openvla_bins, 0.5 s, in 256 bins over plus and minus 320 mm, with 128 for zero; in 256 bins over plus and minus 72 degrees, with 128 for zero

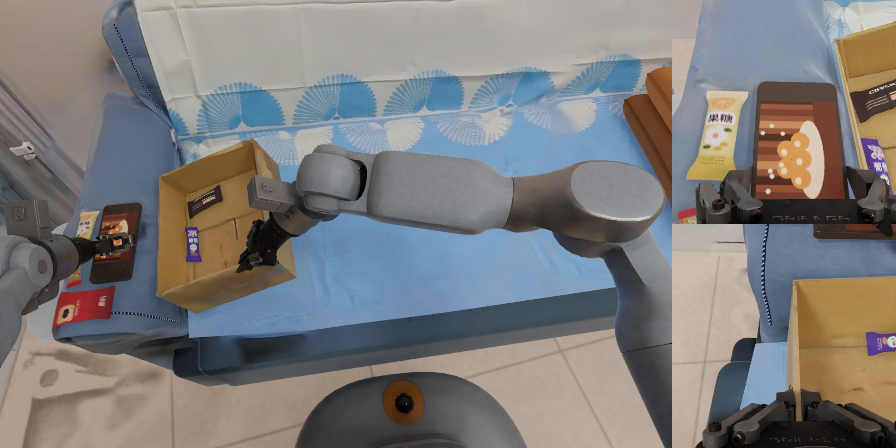R -189 88 721, -60 53 59, -21 -82 53, 5. L -453 33 757, -9 -10 99, 99 -13 8, 76. Camera 843, 0 -49 -87

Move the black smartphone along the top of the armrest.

128 128 128 128 128 128 0 128 123 122 128 128 128 166
